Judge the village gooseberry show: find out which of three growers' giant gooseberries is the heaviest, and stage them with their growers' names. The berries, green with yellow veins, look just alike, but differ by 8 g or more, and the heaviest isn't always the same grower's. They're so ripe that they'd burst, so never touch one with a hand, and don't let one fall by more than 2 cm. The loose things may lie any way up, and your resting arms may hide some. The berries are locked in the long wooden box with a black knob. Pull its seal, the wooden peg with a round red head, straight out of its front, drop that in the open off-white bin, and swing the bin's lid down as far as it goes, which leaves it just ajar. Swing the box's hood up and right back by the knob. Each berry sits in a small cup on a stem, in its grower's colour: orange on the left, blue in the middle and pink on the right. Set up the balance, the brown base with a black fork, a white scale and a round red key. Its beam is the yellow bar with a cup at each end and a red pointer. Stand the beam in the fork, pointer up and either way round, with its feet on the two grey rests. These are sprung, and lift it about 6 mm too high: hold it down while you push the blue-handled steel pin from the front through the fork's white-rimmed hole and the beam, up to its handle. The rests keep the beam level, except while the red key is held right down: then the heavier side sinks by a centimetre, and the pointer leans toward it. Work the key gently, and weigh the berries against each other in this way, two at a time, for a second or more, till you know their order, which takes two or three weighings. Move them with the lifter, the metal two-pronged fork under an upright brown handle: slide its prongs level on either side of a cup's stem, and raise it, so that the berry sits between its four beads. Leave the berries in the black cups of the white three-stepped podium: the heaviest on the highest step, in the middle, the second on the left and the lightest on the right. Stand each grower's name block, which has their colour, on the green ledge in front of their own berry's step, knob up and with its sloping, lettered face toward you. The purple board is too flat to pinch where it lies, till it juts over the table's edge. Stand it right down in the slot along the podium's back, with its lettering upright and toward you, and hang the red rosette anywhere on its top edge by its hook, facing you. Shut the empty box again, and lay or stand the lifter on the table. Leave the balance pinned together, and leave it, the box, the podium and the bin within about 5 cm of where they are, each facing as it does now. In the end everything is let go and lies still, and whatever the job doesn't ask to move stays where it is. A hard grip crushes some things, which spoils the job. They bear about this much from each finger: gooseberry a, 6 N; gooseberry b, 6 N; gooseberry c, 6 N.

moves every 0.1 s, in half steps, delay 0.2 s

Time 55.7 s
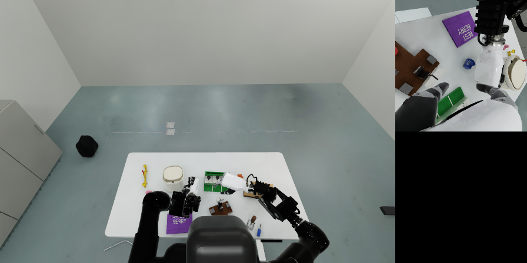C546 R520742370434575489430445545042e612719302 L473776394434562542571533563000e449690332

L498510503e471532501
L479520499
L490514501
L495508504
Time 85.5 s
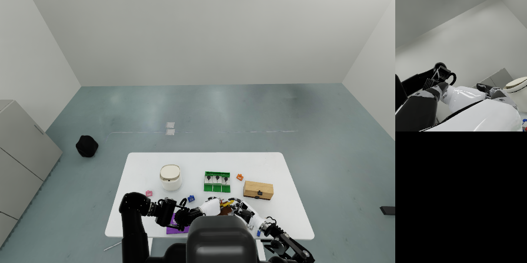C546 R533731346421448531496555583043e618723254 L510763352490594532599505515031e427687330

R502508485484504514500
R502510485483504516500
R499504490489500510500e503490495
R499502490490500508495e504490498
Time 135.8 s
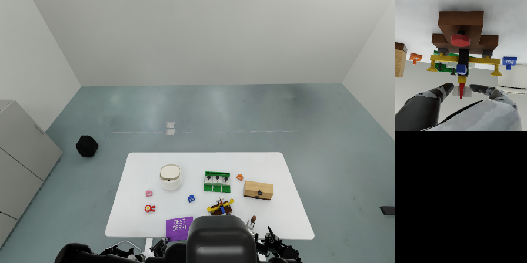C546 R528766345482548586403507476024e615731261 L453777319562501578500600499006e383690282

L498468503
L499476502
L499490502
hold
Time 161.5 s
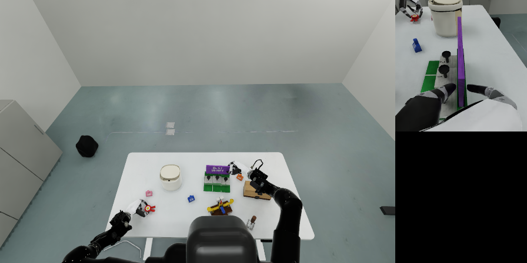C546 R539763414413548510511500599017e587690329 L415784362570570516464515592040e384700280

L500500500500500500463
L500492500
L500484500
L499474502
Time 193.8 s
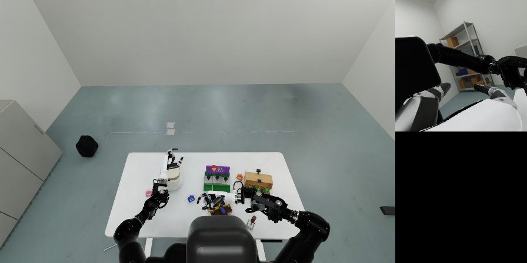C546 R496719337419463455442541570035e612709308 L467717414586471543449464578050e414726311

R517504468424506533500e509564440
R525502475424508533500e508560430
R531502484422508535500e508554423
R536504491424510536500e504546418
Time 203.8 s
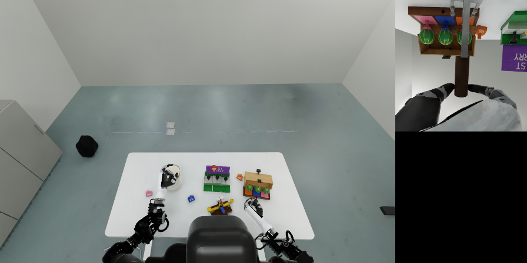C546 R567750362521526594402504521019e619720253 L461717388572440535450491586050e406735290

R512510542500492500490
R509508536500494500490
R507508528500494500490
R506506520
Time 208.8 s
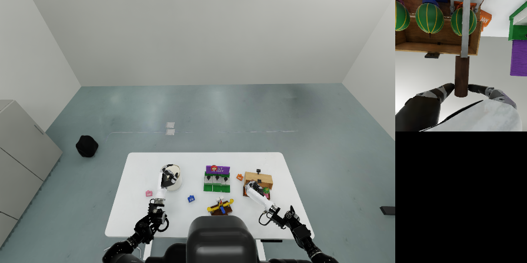C546 R571750385509528596400505509019e619725273 L461717388572440535450491586050e406735290

R497496501
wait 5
R500494500
R500492500
R502482501
R503472499
R501472498
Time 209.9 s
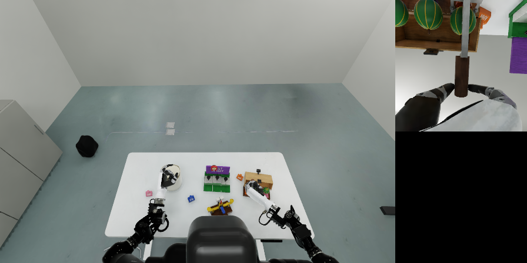C546 R571748385509528596400504508019e620724273 L461717388572440535450491586051e406735290

R501482498
R501494498
hold
hold
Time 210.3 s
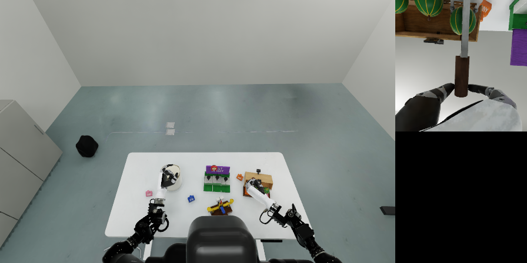C546 R571744385509527596400505508019e621722273 L461717388572440535450491586051e406735290

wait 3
R492492498
R485484493
R467466485
R455456477
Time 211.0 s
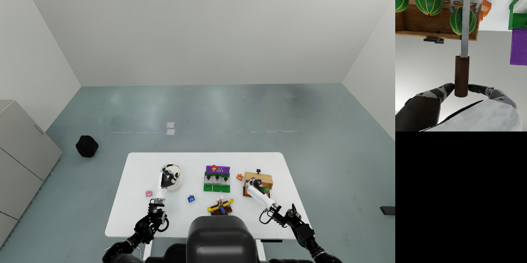C546 R569742385509528596400505509019e621721272 L461717388572440535450491586051e406735290

R447446472e498506487
R445444471e495512490
R444444473
R446448474
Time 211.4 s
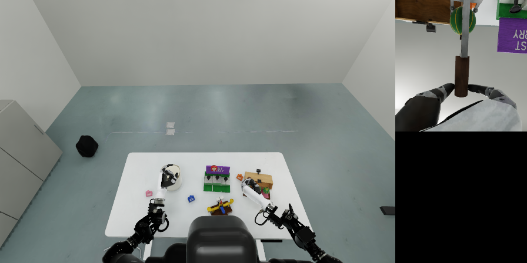C546 R560732380510528596401505509019e621720271 L461717388572440535450491586051e406735290

R460458480
R472470488e486524503
R489486495e487524499
R494494499
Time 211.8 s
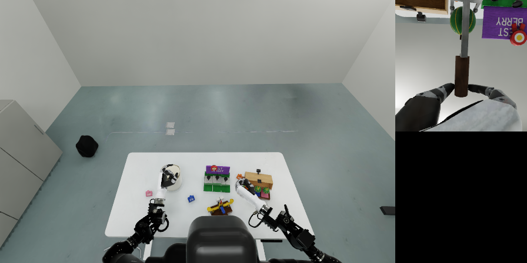C546 R552724376510528596401506509019e621722272 L461717388572440535450491586051e406735290

hold
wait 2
R442502481498484503490e486522515
R320498427496444507490e460556553
R234474363501408506490e435572587
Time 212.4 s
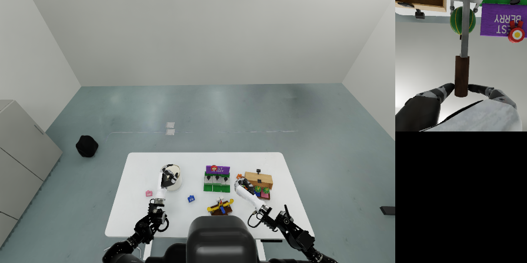C546 R547724374506529596400505505019e617727275 L461717388572440535450491586051e406735290

R285458365509420501490e439554580
R404468434509464501490e468524541
R478488486503492502490
hold
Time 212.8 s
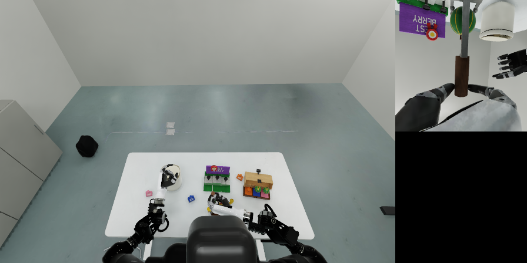C546 R510721353462528588409505459019e610735285 L461717388572440535450491586051e406735290

hold
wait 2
R500518500
R500534500
R500546500
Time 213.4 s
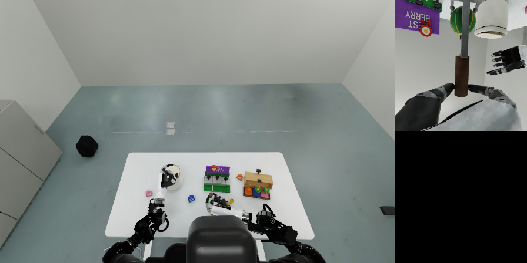C546 R508720352460526588410505457019e609736286 L461717388572440535450491586051e406735290

R500544500
R500540500
R502532501e507494493
R502526501e511490497
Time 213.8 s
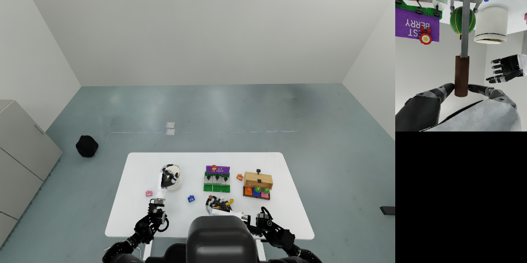C546 R508729351460526588410505457019e608738281 L461717388572440535450491586051e406735290

R502518504
R502514504
R503514502
R502518501
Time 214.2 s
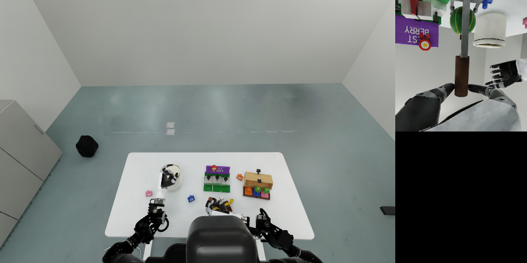C546 R508733352460526588410505457019e608738280 L461717388572440535450491586051e406735290

R500518500e510490504
R500518500e511486505
R503512502
R502506504
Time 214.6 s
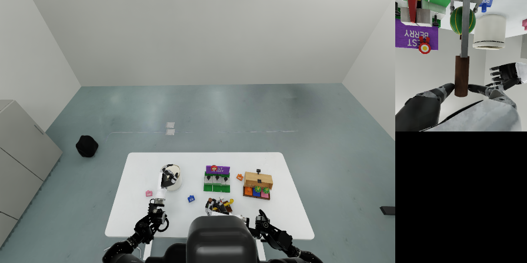C546 R508736351459526588410504457019e609737280 L461717388572440535450491586051e406735290

R502502504
R502502504
R502500504
R502500504
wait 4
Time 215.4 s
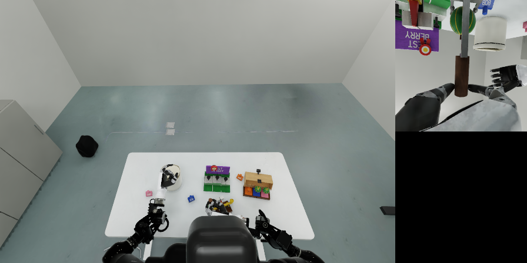C546 R508736352460526588410504457019e610737280 L461717388572440535450491586051e406735290

R500504500
R500508500
R499514497
R499518497
R497520498e505494503
R497520498e506492506
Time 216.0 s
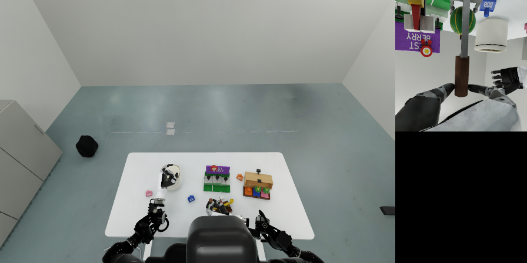C546 R508739352460526588409505458019e610737280 L461717388572440535450491586051e406735290

R501514498
R501512498
R498514499
R497510498
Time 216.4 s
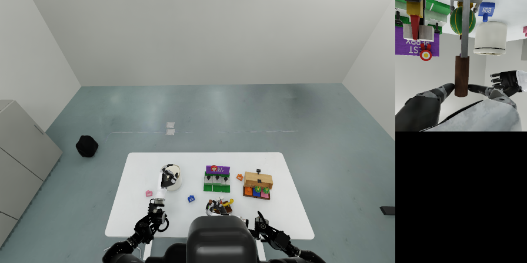C546 R508742352460526588409505458019e610736280 L461717388572440535450491586051e406735290

R498508496
R498514496e506492506
R498514496e506492509
R500510500
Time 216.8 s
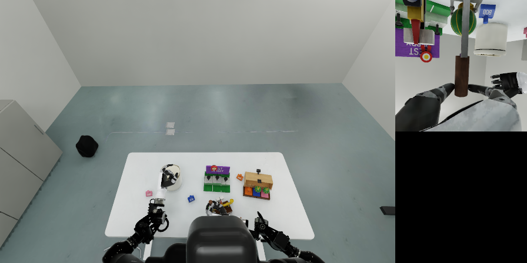C546 R508744352460526588409504458019e610736280 L461717388572440535450491586051e406735290

hold
hold
hold
hold
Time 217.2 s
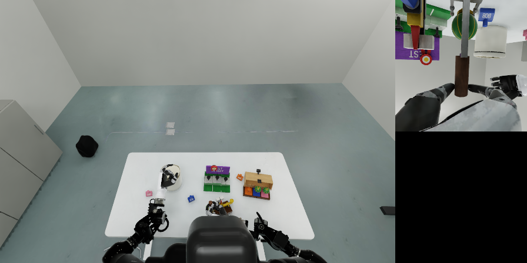C546 R508745352460527588409504458019e611735281 L461717388572440535450491586051e406735290

R499504497
R498508499
R498510499
R498510499
R502506492
R504502486
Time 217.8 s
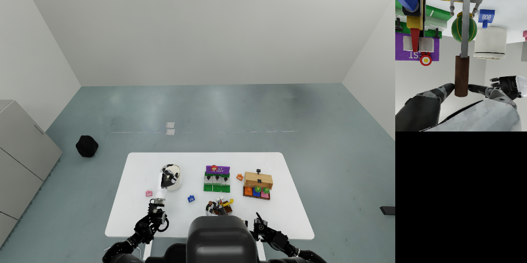C546 R508746352460526588410505458019e611736280 L461717388572440535450491586051e406735290

R506500475
R509496470
R507498476e516484489
R504498482e513486494
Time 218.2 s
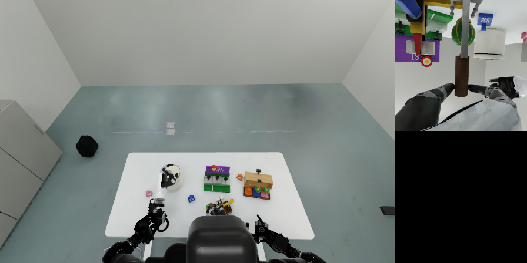C546 R509747348460527588410504458019e612734278 L461717388572440535450491586051e406735290

R504496482
R504496482
R503498483
R502498485
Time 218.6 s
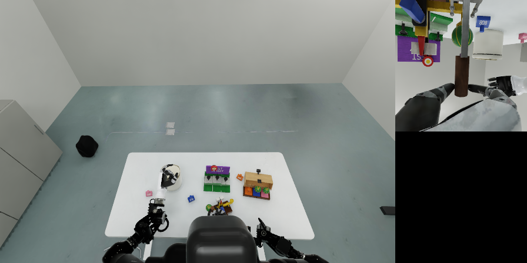C546 R511747345460527588410505458019e614732276 L461717388572440535450491586051e406735290

R502496485
R503496483
R502496489
R499498494
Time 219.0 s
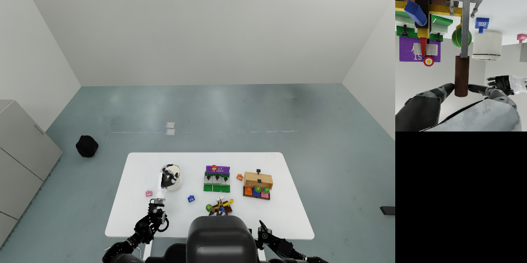C546 R511747342460527588409505458019e615731274 L461717388572440535450491586051e406735290

R498496496
R499496497
R499496497
R499496497
R498496499
hold
